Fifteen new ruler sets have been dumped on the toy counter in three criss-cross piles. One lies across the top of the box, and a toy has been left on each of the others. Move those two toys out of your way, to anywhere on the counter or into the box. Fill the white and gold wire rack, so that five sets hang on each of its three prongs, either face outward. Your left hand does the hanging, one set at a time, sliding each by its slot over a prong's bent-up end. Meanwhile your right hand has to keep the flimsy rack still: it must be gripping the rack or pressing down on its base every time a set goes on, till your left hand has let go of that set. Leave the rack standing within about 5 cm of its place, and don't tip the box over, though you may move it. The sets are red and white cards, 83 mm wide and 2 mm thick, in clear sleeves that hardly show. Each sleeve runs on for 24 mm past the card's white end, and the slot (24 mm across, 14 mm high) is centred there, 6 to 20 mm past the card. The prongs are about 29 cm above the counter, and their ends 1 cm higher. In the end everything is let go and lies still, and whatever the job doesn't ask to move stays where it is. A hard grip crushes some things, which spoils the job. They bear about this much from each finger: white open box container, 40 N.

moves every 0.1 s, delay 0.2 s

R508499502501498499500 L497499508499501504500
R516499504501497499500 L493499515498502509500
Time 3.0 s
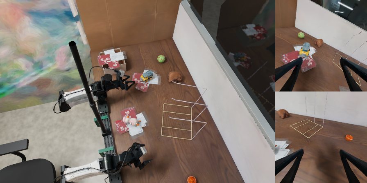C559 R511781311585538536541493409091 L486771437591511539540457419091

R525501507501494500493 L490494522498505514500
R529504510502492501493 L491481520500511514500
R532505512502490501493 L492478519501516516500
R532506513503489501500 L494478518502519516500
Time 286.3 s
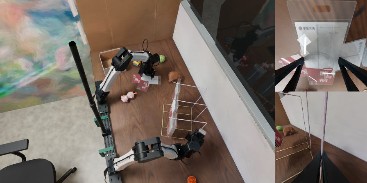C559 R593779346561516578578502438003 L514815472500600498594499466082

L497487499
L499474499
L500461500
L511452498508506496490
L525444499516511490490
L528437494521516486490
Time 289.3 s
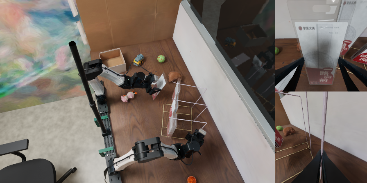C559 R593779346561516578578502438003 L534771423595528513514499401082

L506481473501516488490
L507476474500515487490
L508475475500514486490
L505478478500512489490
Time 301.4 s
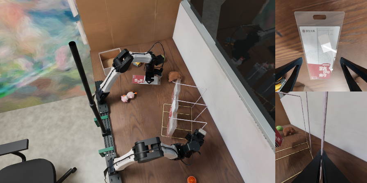C559 R593779346561516578578502438003 L518812466499600498493498400091

L499510500
L500510500
L499510500
L500510500
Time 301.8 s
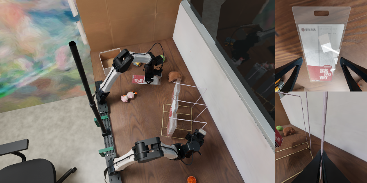C559 R593779346561516578578502438003 L518814467499600498493498400091

L500509500
L500506500
L499504500
L499504500
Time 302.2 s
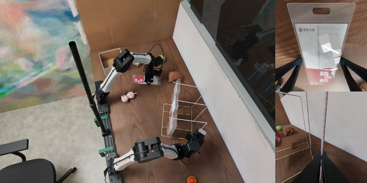C559 R593779346561516578578502438003 L518815467499600498493498400091

L499504500
L499504500
L499504500
L499505500
L499505500
L499504500
L499505500
L499504500
L499504500
L499504499
L499504499499500501483
L499504499499500501483
L499504498499500501491
L499503497499500501491
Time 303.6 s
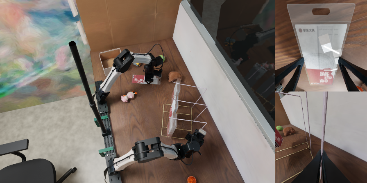C559 R593779346561516578578502438003 L518816467499600499493499400083

L499495497499500501491
L499488497
L500475498
L501462498
L509453494500500491490
L520445492502501481490
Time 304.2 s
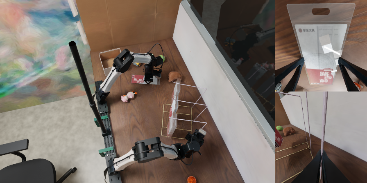C559 R593779346561516578578502438003 L516814466495600497493496400082

L522437484502501474490
L522434476501501472490
L520439469499502472490
L519446465497501472490
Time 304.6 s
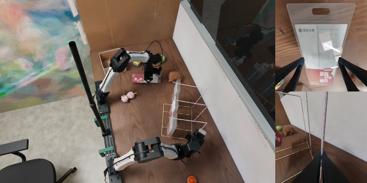C559 R593779346561516578578502438003 L518805464508600497493498400082

L518450459496502472490
L517450457495502471490
L516451456495501471490
L514452455494501471490
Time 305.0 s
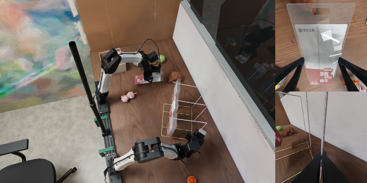C559 R593779346561516578578502438003 L522795456534594497491500400082

L513454454494501471490
L511456455493501472490
L510457455493501473490
L509459456493501473490
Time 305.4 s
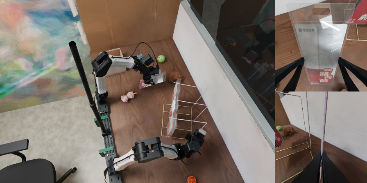C559 R593779346561516578578502438003 L528785444564577495490502401082

L508460456493502473490
L507461457492502474490
L507463458492501475490
L507463459492501475490
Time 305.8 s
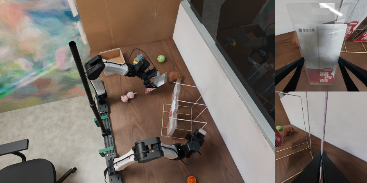C559 R593779346561516578578502438003 L532777432583554492489503401082

L507465463493500475490
L507468468493499477490
L505475479494498484490
L506482484494498487490
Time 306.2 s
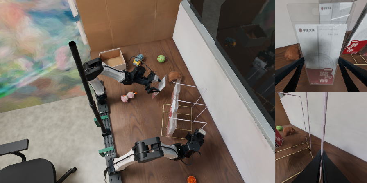C559 R593779346561516578578502438003 L535769419595527487485502401082

L508485485495498488490
L508486484495499488490
L507487487496499490490
L507488491496499493490
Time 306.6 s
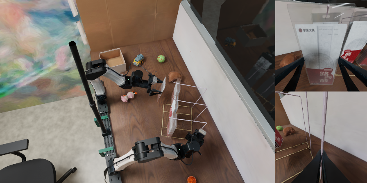C559 R593779346561516578578502438003 L538765414598512486486501401082

L508489493497499495490
L509487493498499495490
L510484493498499494490
L511481493498499493490
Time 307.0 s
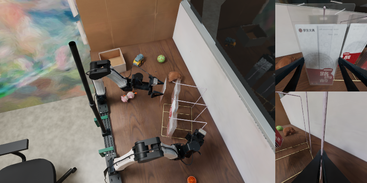C559 R593779346561516578578502438003 L539766413599508486486500401082

L511478494498500493490
L509476495498500494490
L508473495498500493490
L508473495498500493490
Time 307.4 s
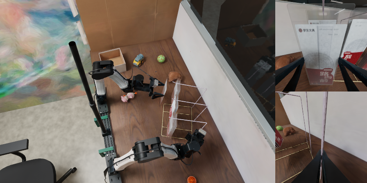C559 R593779346561516578578502438003 L541769412599508487487500401082

L507473495499500493490
L507473496499500493490
L505478497499500494490
L502485498499500496490
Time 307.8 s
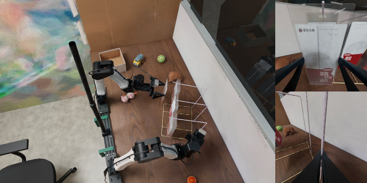C559 R593779346561516578578502438003 L542767411599506487487499401082

L500489499
L500491499
L499492500
L500494500
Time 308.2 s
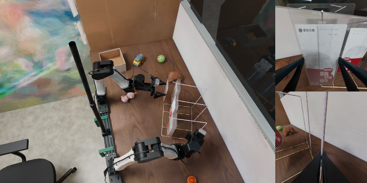C559 R593779346561516578578502438003 L543764411599504487487499401082

L500497500
hold
hold
hold
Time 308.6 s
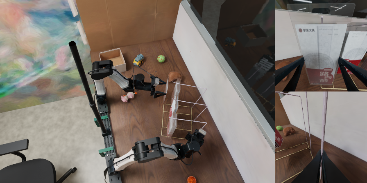C559 R593779346561516578578502438003 L543762411599502487487499401082

L503500499
L506500499
L508500499
L509505499
L509510499500500503490
L510514499501500505490
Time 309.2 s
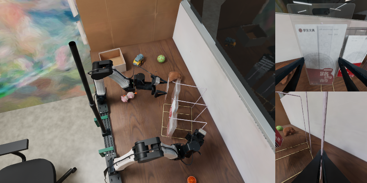C559 R593779346561516578578502438003 L544759411599499487487499401082

L508517499500499505490
L505517499500499505490
L504518500501499505490
L503517501501500505490
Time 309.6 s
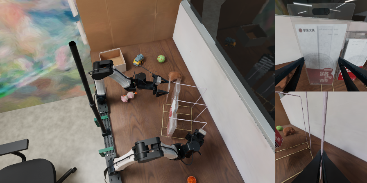C559 R593779346561516578578502438003 L546757410599499487487500401082

L503517501501500505490
L503517501500500505490
L502514501500500504490
L501509501
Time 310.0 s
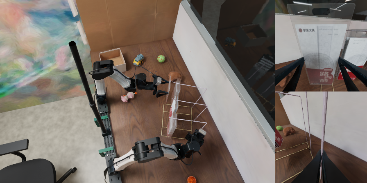C559 R593779346561516578578502438003 L547760410599501487487499401082

L501504501
L500502500
hold
hold
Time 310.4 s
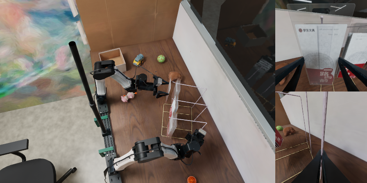C559 R593779346561516578578502438003 L547762410599503487487499401082

hold
L502500499
L504499499
L506499499
L506500499
L506500498
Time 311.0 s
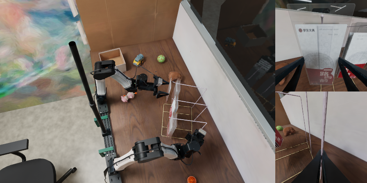C559 R593779346561516578578502438003 L548762410599503487487499401082

L506501498
L508502498
L509505497
L510506497
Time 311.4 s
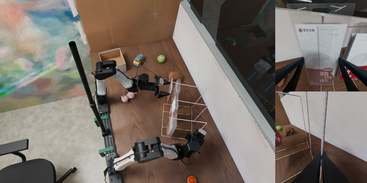C559 R593779346561516578578502438003 L550762410599503487487499401082

L510505497
L508502498
L507501498
L507501498
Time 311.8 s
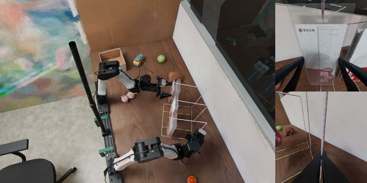C559 R593779346561516578578502438003 L553765409599504486486499401082

L508502498
L508502497
L506501498
L503500498
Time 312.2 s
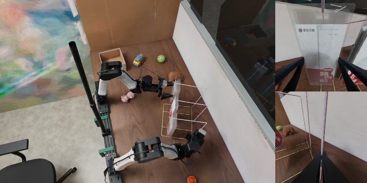C559 R593779346561516578578502438003 L556766409599504486486499401082

hold
hold
hold
L501499499500499499514
L501500500500499499510
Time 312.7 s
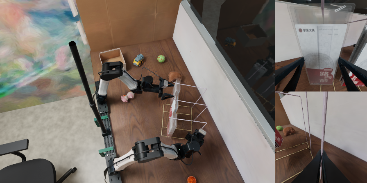C559 R593779346561516578578502438003 L556766409599504486486499401082

L500500500500499499507
hold
L491502501
L483502502
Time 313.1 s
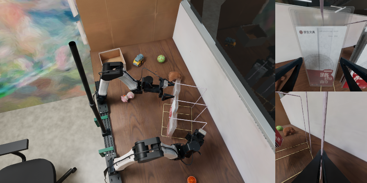C559 R593779346561516578578502438003 L557765408599502487487499401091

L470503504
L460500505
L455492505
L454492505
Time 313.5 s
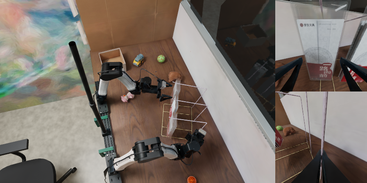C559 R593779346561516578578502438003 L552768408599504487487499401091

R500500500500500500540 L456496507
R500500500500500500540 L459497507
R500500500503500503526 L472498505
R500500500505501506500 L483498503
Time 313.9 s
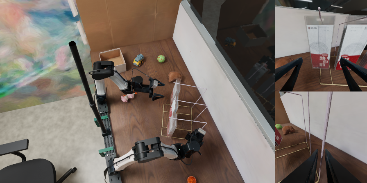C559 R593779346561516578579497439030 L539766410599503488488499401091

R496499495505501507510 L490501502
R491499489505501507509 L491502501
R483497483505500506517 L491501501
R481489475505500504513 L491501502
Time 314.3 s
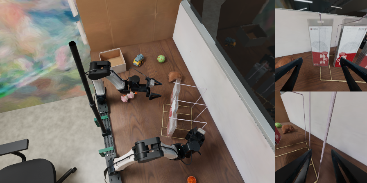C559 R592781345561518577579497439052 L535765410599502488488499401091

R486480481505500502506 L493500501
R486475484505499500515 L496500500
R484478487505498500515
R483482486505498501507
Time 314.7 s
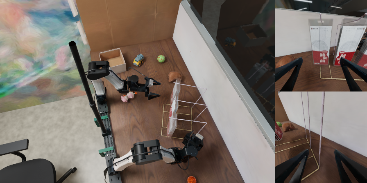C559 R589782339562519576578499437073 L533766411599503487487499401091

R486483487504498501500
R487483490504498501511
R488483492504498501511
R489484492504498501505
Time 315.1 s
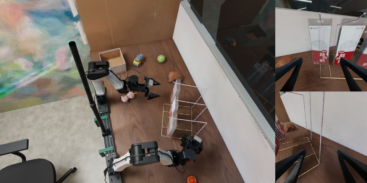C559 R585781334562518576578500437085 L533766410599503487487499401091

R489484492503498501500
R489484492503498500500
R489484493503498500500
R491486495503498501500
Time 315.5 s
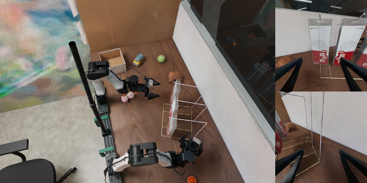C559 R583779332562518576578500437090 L533766410599503487487499401091

R492487497503498501500
R493488498503498501500
R494488498503499501500
R494488498503499501500
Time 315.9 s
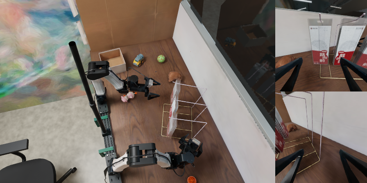C559 R583779331562518577578500437090 L533766410599503487487499401091

R495488498503499501500
R496489499503499501500
R497495500503499502500
R498500500502500503500
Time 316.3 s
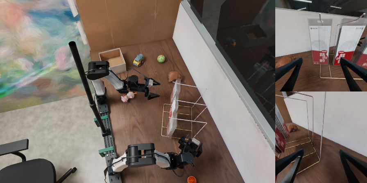C559 R582777331561516577578499438090 L533766410599503487487499401091

R499502500
hold
hold
hold
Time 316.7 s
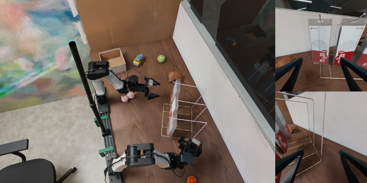C559 R581776331561516578579502438090 L533766410599503487487499401091

hold
hold
hold
hold
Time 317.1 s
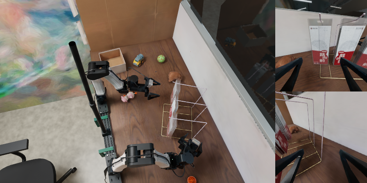C559 R581776331561516578579503438090 L533766410599503487487499401091

hold
hold
hold
hold
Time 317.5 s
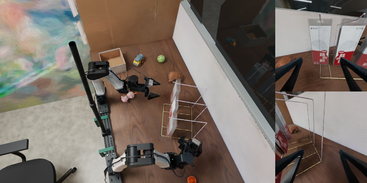C559 R581776331561516578579503438090 L533766410599503487487499401091

hold
hold
hold
hold
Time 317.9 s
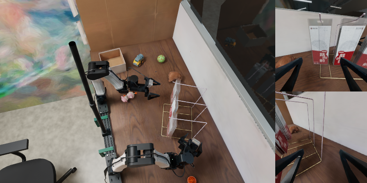C559 R581776331561516578579503438090 L533766410599503487487499401091

done
